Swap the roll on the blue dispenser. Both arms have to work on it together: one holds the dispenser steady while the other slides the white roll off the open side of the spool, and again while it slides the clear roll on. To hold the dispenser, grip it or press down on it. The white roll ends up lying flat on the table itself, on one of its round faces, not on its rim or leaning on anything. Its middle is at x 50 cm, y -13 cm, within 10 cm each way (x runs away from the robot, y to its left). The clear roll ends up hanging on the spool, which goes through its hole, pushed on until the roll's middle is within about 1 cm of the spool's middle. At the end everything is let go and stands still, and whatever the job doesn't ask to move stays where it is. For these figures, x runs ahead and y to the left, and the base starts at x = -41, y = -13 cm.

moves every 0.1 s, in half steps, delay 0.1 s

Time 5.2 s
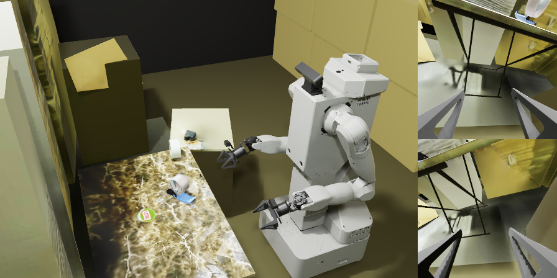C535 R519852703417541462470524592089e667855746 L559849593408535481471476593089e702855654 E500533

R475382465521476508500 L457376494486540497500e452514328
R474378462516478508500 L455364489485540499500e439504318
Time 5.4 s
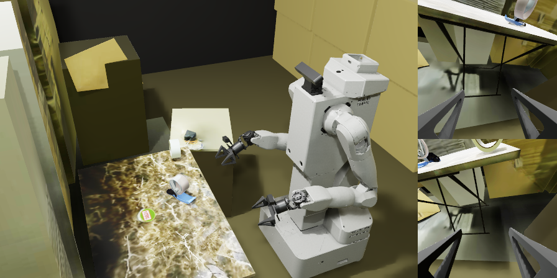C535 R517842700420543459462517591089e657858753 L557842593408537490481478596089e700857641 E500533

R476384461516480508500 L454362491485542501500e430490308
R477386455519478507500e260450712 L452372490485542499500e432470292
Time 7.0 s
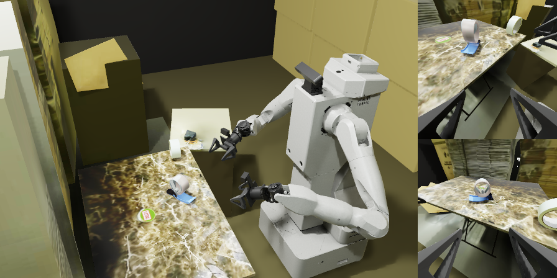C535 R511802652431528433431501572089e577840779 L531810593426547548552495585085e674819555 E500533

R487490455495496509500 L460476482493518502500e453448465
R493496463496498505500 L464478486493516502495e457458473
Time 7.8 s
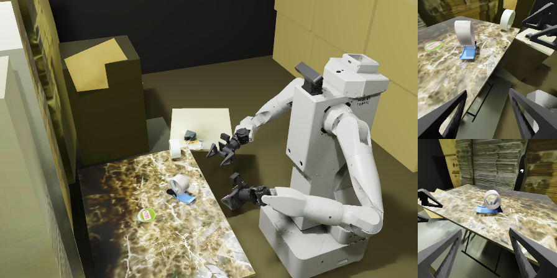C535 R510799639432519429428500569089e570838772 L523809591435551556564498577080e663809548 E500533

R496504483499498502500 L487486499499506502500
R496504483e489494496 L486484492499504504500
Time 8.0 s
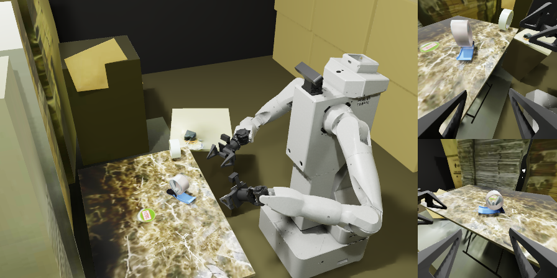C535 R510799638433519428427500568089e570838770 L522810592436551558566497575080e662808548 E500533

R496504483497498503500 L487486495499504504500
R495502492 L491490501
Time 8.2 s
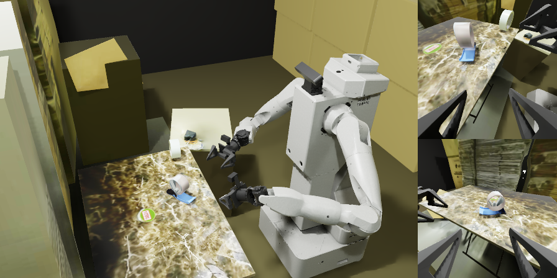C535 R510799636433518428426500568089e569838770 L521808591436551558566499575080e661807547 E500533

R494506500 L493492502
R497506501 L496490500
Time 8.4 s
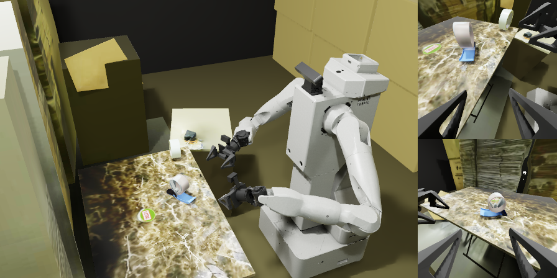C535 R510799635433517427426500567089e568838769 L521808590437552558567499574080e660807547 E500533

R497506501 L495490502
R496508500 L495490502
R497506501 L497494501
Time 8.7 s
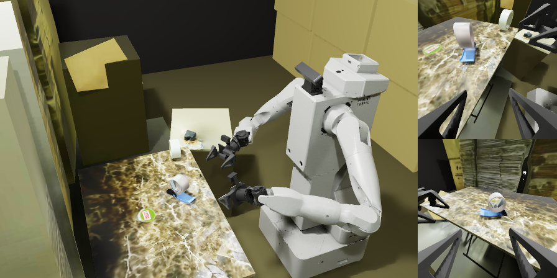C535 R510799635433517427426500568089e568838769 L521808590437551558567499574080e660807547 E500533

R497504501 L499496502
hold
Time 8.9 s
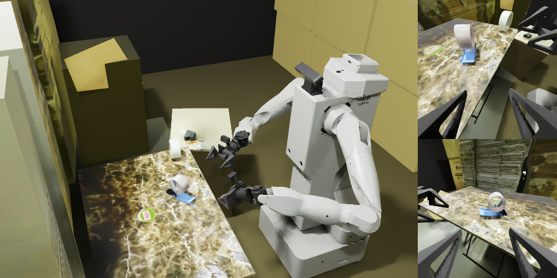C535 R510799635433517427426500568089e568838769 L520807590436551558567500574080e660807547 E500533

hold
B505500500
B510500500
B515500500
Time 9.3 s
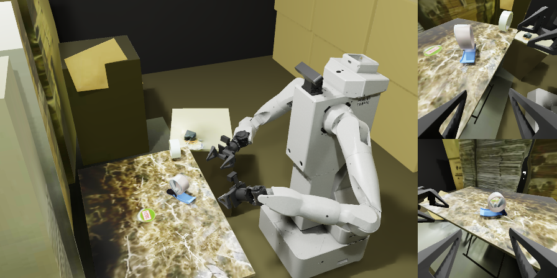C535 R509799635433517427426500568089e568838769 L520807590436551558567499574080e659807547 E500533

B518500500
B519500500
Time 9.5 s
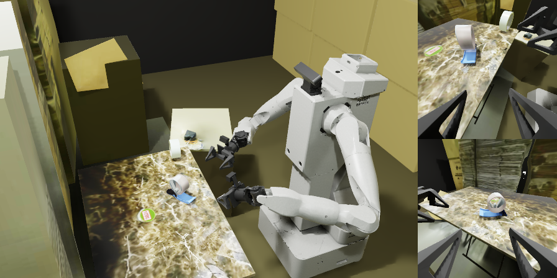C535 R508799634433517427426500568089e567838769 L519807590437551558567499574080e658807547 E500533

B520500500
B520500500
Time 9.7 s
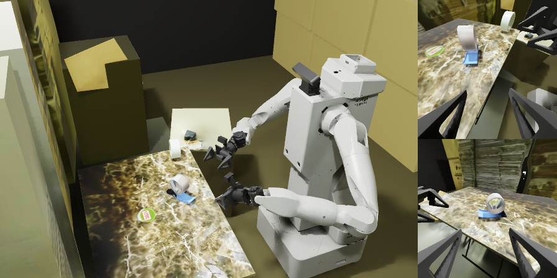C535 R505799633433517427426500568089e564838768 L516807589437551558567499574080e655807546 E500533

B520500499
B520500500
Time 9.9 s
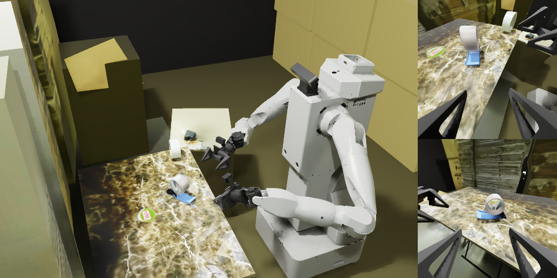C535 R503799632433517427426500568089e562838767 L514807588437551558567499574080e654807545 E500533

B520500500
B520500500
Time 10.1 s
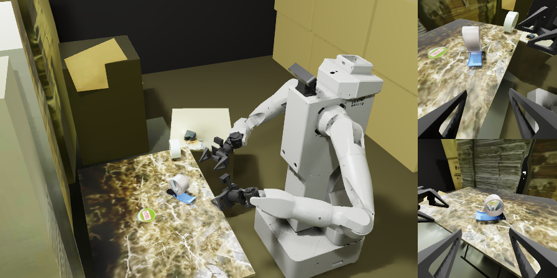C535 R501799632433517427426500568089e560838766 L512807587437551558567499574080e651807544 E500533

B520500500
B520500500
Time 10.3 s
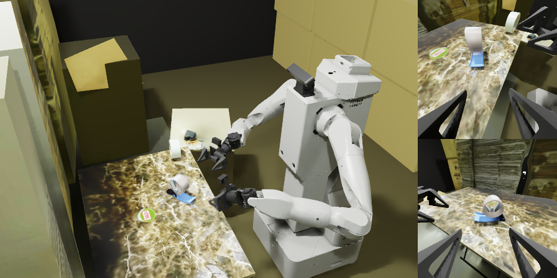C535 R499799631433517427426500568089e557838765 L509807586437551558567499574080e649807543 E500533

B520500500
B520500500
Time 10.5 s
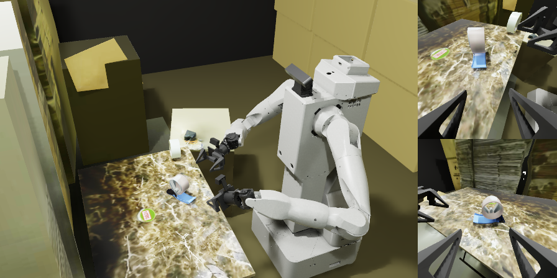C535 R496799630433517427426500568089e555838764 L507807585437551558567499574080e646807542 E500533

B519500500
B519500500
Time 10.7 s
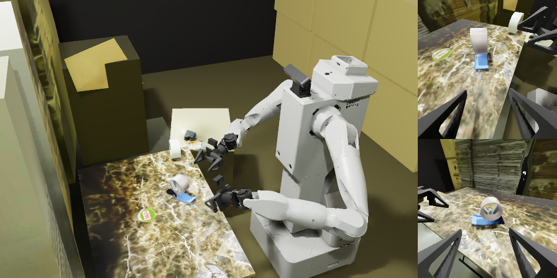C535 R494799629433517427426500568089e553838764 L505807585437551558567499574080e644807541 E500533

B515500500
B510500500
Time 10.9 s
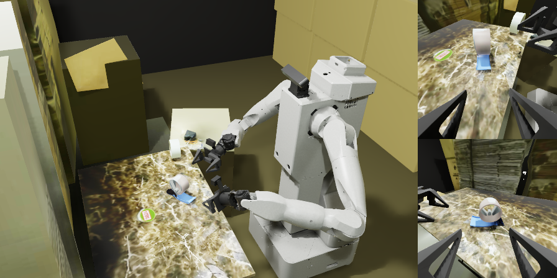C535 R491799628433517427426500568089e550838763 L502807584437551558567499574080e642807540 E500533

B506500500
hold
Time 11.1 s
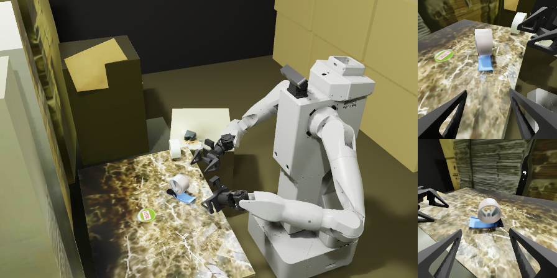C535 R490800628433517427426500568089e549838762 L501807583437551558567499574080e641807540 E500533

hold
hold
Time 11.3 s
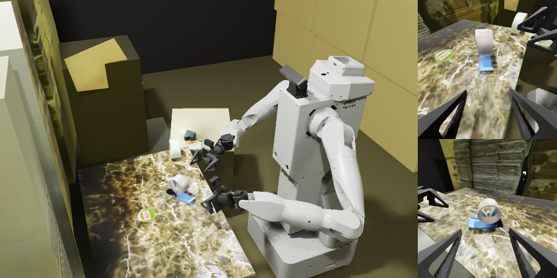C535 R490800628433517427426500568089e549838762 L501807583437551558567499574080e640807540 E500533

hold
R477500483497498503500 L482510514
R451500466493496508500 L463518529500496500500
R432502459492496510500 L452522542
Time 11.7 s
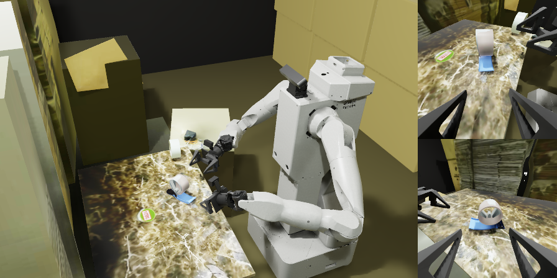C535 R488800626434515426425500566089e548837761 L499808584436551558567500574080e639808541 E500533

R455496472493498506500 L470514534
R462498466495498502500 L468512528500498500495
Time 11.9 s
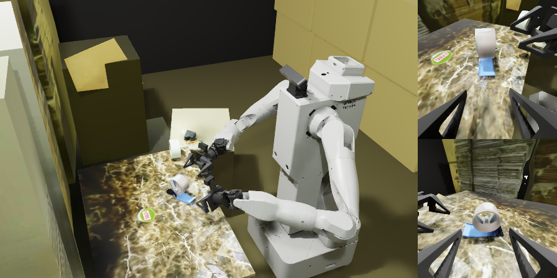C535 R481801623435511425425499566089e546836760 L495811589436551558567499575080e635811543 E500533

R460504455495496502500 L461516528500494500495
R453510448 L456516530
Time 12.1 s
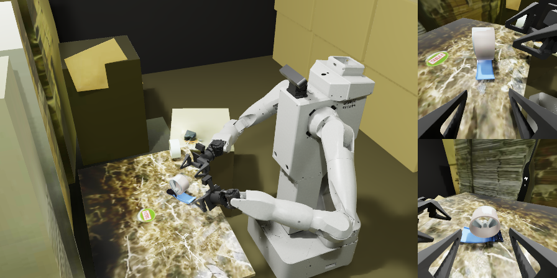C535 R478801620435509424424499565089e544835757 L492812590435551556565500576077e632813545 E500533

R465500468497500503500e494504459 L472516534e470504510
R478502472e500508466 L476516523e479498505
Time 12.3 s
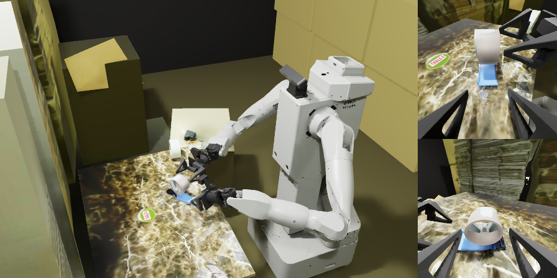C535 R473803615436509424424499565089e543835753 L488814594434550556565499576075e628814547 E500533

R487512473 L477510510499496502500
R484520475 L474506505
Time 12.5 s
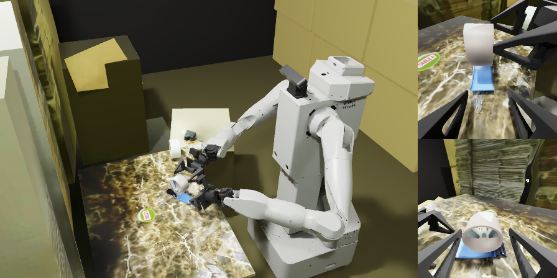C535 R471802613436507424423499564089e542836751 L487817597435551556565498576075e626815547 E500533

R486516480 L481510516
R492508486 L486512514
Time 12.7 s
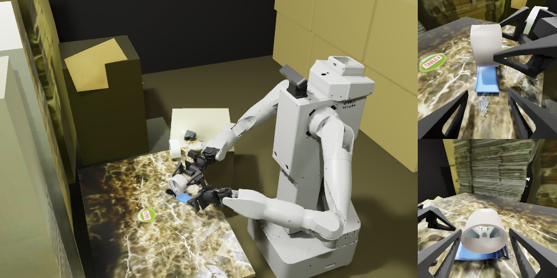C535 R470805611436507424424499564089e542836749 L484817597433550555563500578075e625816548 E500533

R497504490 L488510508e491492496
R498508493 L490508505e491488495
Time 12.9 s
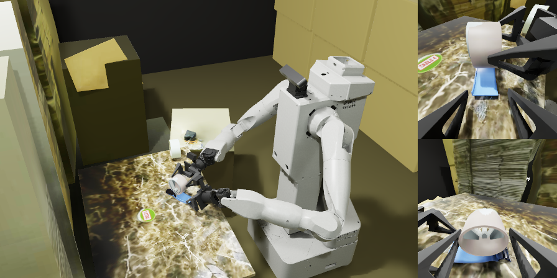C535 R469806611436507424424499565089e542836748 L483819598434550555564499577075e623816549 E500533

R500510494 L490506503
R500512494 L491506496
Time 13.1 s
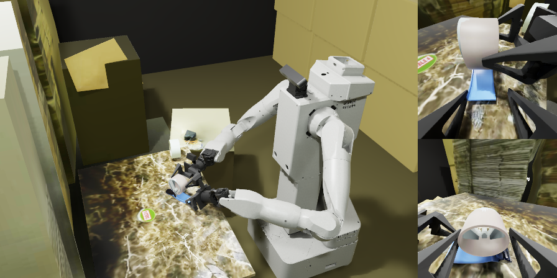C535 R469807610436507424424499565089e542836748 L483820601434550556564498577075e623816549 E500533

R500510494 L491506501
R500506494 L495504502
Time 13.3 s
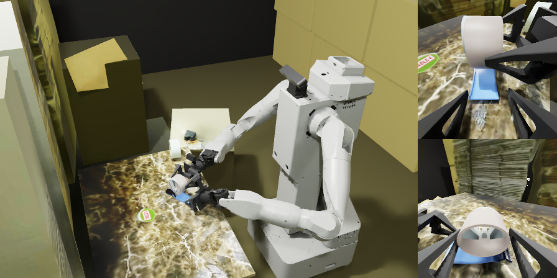C535 R468807610436507424424499565089e542836748 L482821599434550555564499577075e622815549 E500533

R502502494 L497500503
R503500497
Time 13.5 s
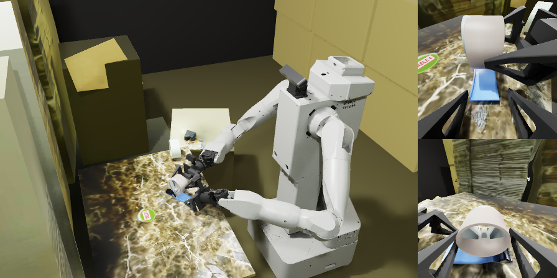C535 R468808610436507424424499565089e542836747 L481821600434550555564499577075e622816549 E500533

R503500497
hold
hold
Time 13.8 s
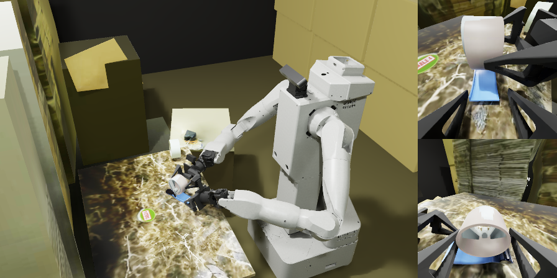C535 R468808610436507424424499564089e543836747 L481821600434550555564499577075e622816549 E500533

hold
hold
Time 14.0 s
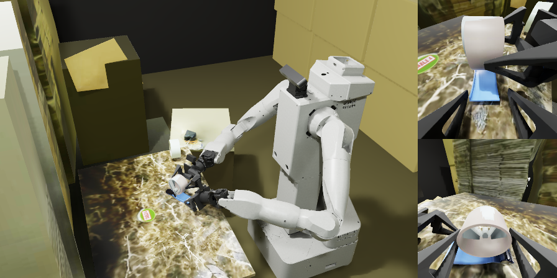C535 R468808609436507424424499564089e543836747 L481821600434550555564499577075e622816549 E500533

hold
R499502497 L494504498500500500495
R500504496 L489506496500500500495
R500504496500500500495 L490504498500500500490
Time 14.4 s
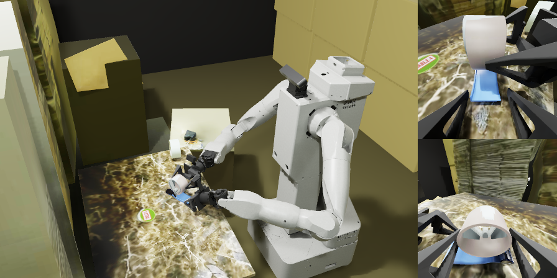C535 R468808609436507424424499564089e543836747 L481821599433550555563499577072e622816549 E500533

R499500497500500500495 L497500503500500500490
R498498499500500500490 L501498503500500500490
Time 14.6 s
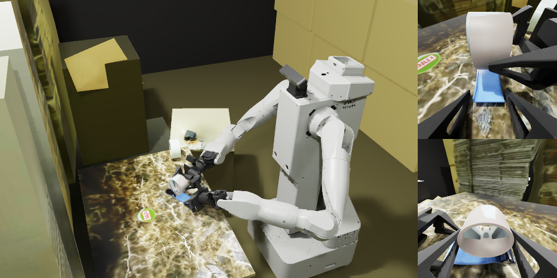C535 R469809609436507424423499564084e543837747 L480822599433550555563500578062e621816550 E500533

R500498500500500500490 L501500503500502500490
R500498500500500500495 L502500501500502500490
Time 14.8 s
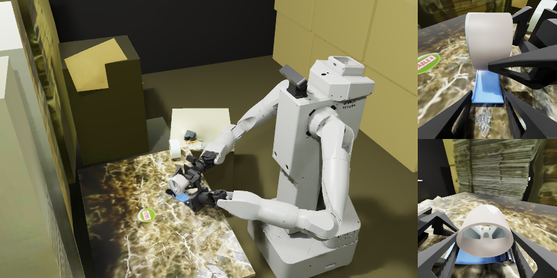C535 R469809609436507424424499564084e543837747 L480822599433550555563500577057e621816550 E500533

R500500500500500500495 L500498500500500500490
R500500500500500500495 L500500500500500500495
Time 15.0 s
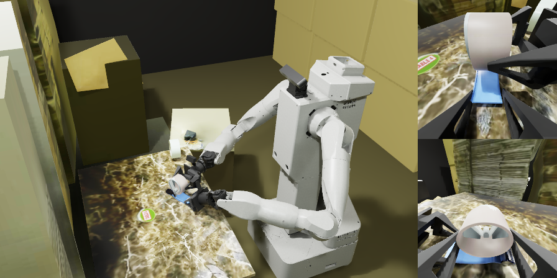C535 R468809609436507424424499564084e543837747 L480822599433550555563500577055e621816550 E500533

R500500500500500500505 L502500501501500498495
R516494519 L502500501501500498495
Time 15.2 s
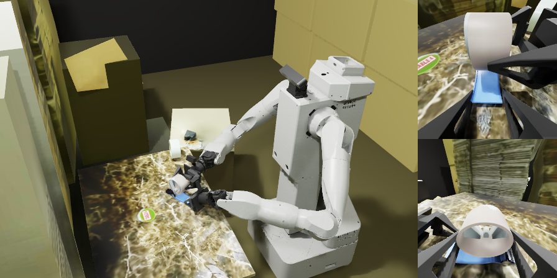C535 R468809609436507424424499564084e543837747 L480822599433550555563500577054e621816550 E500533

R533490538 L500500500500500500505
R543494557505498498500
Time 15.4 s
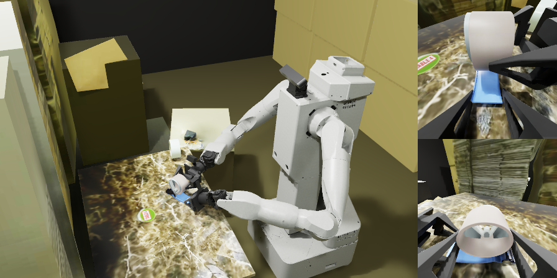C535 R470808610435506424424500565084e543837748 L480822599433551555563499577054e621816550 E500533

R538504568510496495500
R524504556508496497500 Le501488492
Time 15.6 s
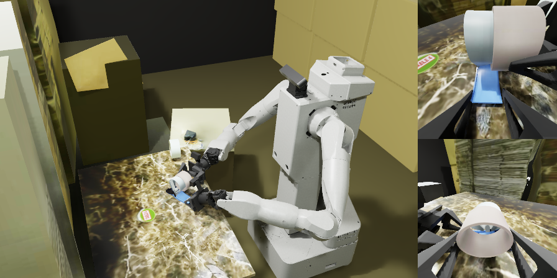C535 R475807615437509423423499564084e545837753 L480822599434551555564499577055e621816550 E500533

R499500549519492496500 Le502486490
R482498547531488492500
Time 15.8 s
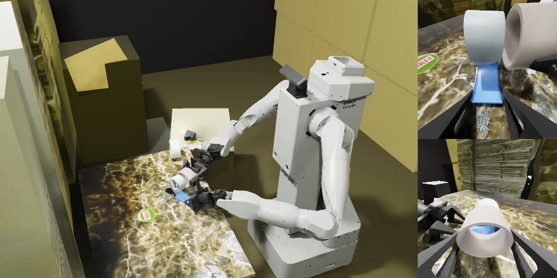C535 R478808620439512422421498562084e545836759 L479822600434550555564499577055e621815549 E500533

R464488550537488493500e452442535 L502500494
R452474548536488495500e442430529
